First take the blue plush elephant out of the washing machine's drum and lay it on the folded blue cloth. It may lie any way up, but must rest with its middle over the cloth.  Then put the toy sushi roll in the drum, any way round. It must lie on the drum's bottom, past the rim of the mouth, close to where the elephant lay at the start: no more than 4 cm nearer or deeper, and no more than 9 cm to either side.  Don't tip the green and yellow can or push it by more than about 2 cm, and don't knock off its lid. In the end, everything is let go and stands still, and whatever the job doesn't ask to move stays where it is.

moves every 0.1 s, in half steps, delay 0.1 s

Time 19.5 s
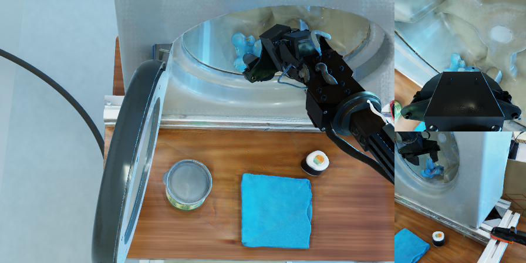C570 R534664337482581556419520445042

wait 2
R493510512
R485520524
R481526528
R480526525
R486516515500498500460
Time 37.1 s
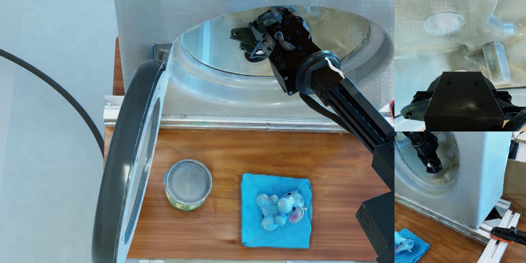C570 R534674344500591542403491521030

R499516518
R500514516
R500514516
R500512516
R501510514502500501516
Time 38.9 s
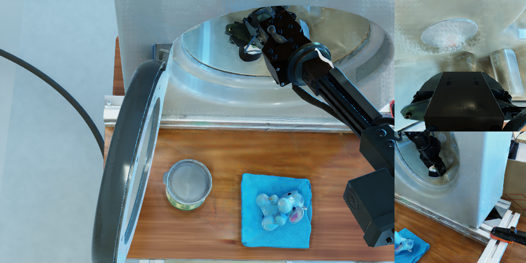C570 R534677348500591542403490521046

R504454428
R510464429
R510480434
R508486444
R505488454
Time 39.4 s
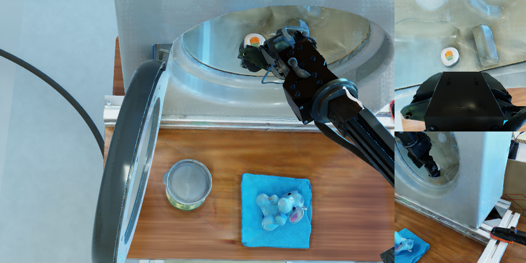C570 R537670334499590543403489521049

R505490461
R505492465
R504494470
R503494476
R500496477
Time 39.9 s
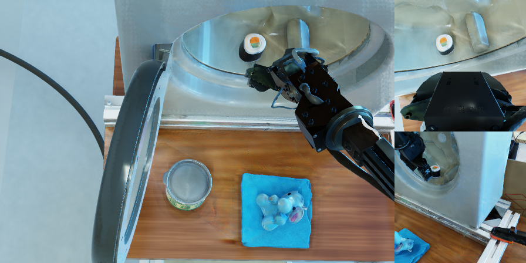C570 R538668327499590543403488521049

R502496478
R503496476
R502496478
R500496484
R500498488
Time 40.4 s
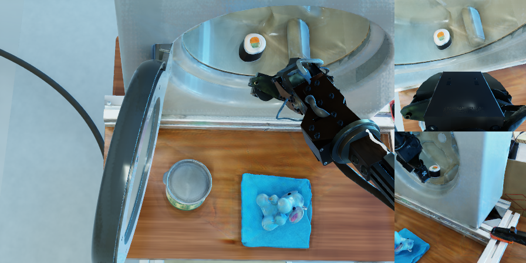C570 R539667324499590543403488522049

R499498490
R499500490
R498500492
R498500492
R499498495
hold
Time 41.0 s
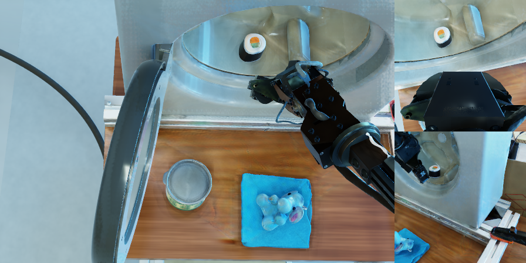C570 R539667323499590543403489521049

hold
hold
hold
hold
hold
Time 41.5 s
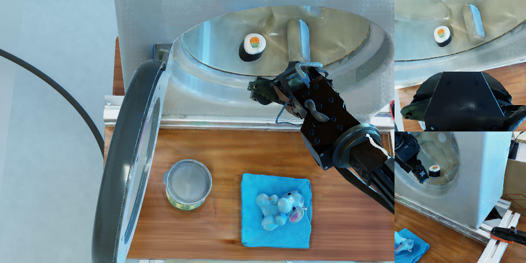C570 R539667323499590543403489521049

hold
hold
hold
hold
hold
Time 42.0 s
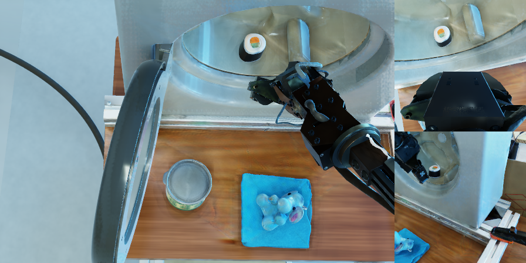C570 R539667323499590543403489521049

hold
hold
hold
hold
hold
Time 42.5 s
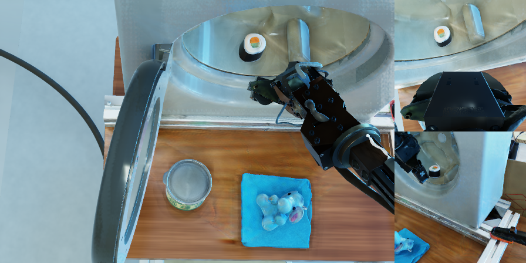C570 R539667323499590543403489521049

done
